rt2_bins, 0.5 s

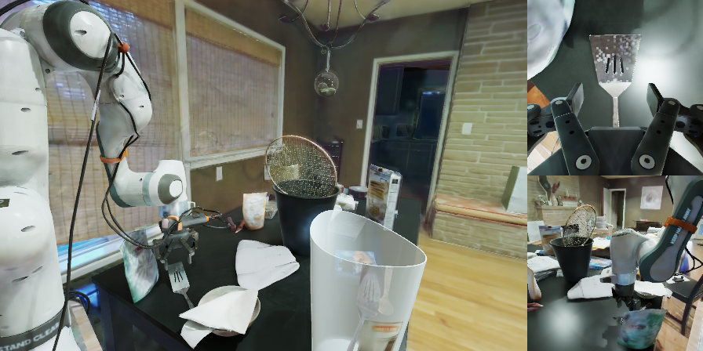R 359 126 74, -3 -12 -99, 98 -20 -1, 72. Camera 9 -604 547, 70 68 -21, 70 -71 2

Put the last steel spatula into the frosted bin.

0 127 130 123 127 129 129 50
